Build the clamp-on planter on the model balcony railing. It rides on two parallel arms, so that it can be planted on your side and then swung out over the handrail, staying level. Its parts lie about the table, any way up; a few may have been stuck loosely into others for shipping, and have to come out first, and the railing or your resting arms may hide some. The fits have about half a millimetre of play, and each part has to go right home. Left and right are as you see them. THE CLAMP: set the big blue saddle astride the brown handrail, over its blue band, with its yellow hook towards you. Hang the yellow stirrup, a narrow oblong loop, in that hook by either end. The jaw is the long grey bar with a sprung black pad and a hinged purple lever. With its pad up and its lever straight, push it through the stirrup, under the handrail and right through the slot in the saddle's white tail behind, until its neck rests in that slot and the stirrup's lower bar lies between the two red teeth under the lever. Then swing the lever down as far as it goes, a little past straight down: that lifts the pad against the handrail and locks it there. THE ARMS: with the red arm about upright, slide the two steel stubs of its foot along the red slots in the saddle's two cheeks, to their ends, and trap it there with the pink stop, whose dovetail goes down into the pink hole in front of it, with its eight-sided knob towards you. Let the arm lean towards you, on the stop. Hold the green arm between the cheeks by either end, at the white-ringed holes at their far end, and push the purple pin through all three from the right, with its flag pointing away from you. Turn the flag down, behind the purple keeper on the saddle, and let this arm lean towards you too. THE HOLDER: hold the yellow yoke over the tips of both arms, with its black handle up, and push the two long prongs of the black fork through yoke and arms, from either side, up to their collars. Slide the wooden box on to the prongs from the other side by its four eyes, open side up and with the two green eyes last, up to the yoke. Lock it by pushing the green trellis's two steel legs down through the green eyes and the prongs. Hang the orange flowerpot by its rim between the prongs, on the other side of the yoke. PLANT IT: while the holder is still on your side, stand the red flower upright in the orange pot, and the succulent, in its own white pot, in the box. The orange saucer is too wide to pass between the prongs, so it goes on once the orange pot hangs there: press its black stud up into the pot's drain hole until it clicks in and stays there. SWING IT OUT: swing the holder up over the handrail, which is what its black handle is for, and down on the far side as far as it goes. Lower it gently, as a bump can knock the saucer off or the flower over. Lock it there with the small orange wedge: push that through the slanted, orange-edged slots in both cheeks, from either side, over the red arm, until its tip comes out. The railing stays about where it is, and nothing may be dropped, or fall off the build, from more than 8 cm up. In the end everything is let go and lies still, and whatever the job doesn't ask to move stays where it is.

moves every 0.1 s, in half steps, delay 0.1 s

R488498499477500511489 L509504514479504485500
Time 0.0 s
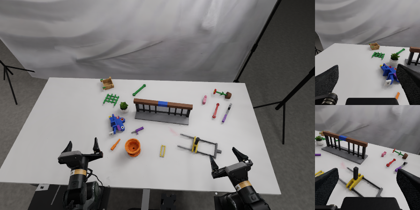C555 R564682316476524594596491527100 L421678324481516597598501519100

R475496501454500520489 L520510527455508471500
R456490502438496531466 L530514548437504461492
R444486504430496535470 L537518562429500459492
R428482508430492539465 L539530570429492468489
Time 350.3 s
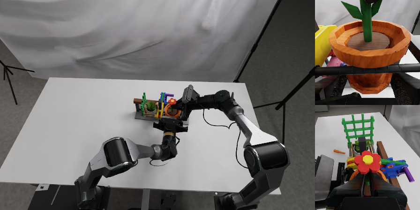C555 R514670363420554526531500595009 L518695365511530595599500488070

R500504500 L500490500
R500504500 L500490500
R500504500 L500492500
R500504500 L500492500
R502504500 L500494500
R502506500 L502494500
R500506500 L502494500
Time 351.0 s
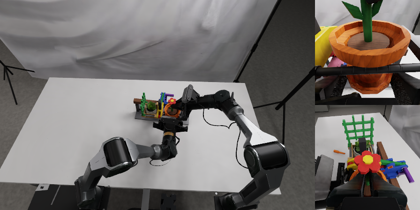C555 R514670363420554526530499595009 L518694365511530595599500489070

R500506500 L502500500
R502506498 L502506500
R502506498 L502512500
R502506498 L502516500
R502506500498500498515 L502516500502500502514
R502506500498500498515 L502516498501502504507
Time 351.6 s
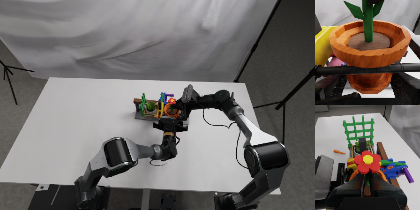C555 R514670363420554526530499595010 L518694365511529595599498489071

R500504500498500500511 L502518498
R498492500 L500534498492502506500
R498492502 L498536498490502506500
R498492502 L498536498490502506500
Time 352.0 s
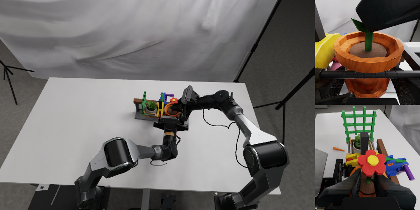C555 R514672363421556526530499595022 L518691365511525596599498489077

R498492500 L498536498491502504500
R513482495 L497534485491502504500
R529474490 L492528472493500505500
R548468480498504500500 L489522450495500503500
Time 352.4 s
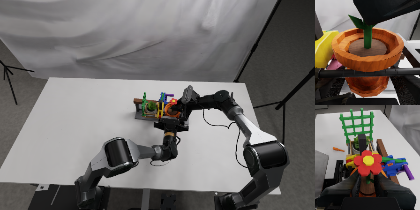C555 R515672363421556526531499595022 L519693364511526596599498489077

R558462470497506495500 L487520431
R568472454489522487500 L479504421
R575484441480536479500 L473492418
R591490434477556474500 L457454435501496496480
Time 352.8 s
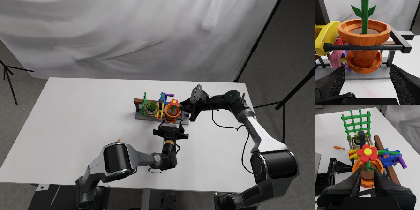C555 R524667359425559529538502593022 L518694354513527595599500487077

R607490436480570473500 L445422455505496497480
R618484443488580479500 L437398481505496497472
R623480446496584483500 L433392499506496499481
R625474448506586491500 L434406518504496501491
